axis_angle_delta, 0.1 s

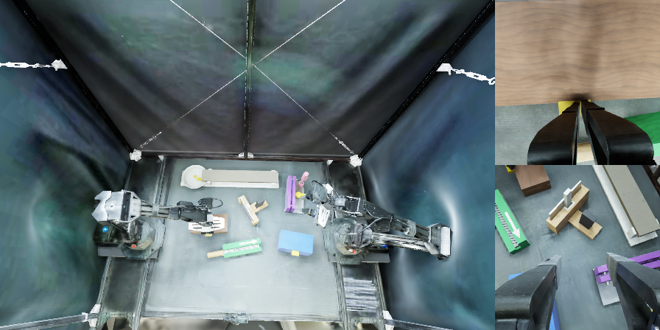R 85 -216 301, 25 71 -66, 95 -32 2, 39. L 21 159 52, -2 -2 -100, 6 -100 2, 0. Camera -218 -1 1239, 44 -1 -90, 2 -100 2

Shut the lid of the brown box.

right position: 0.2 0.0 -0.1; rotation: -0.86 -0.28 -0.43 0.4; gripper: 4.0
left position: -0.4 0.7 -0.7; rotation: 0.97 -0.01 -0.23 1.2
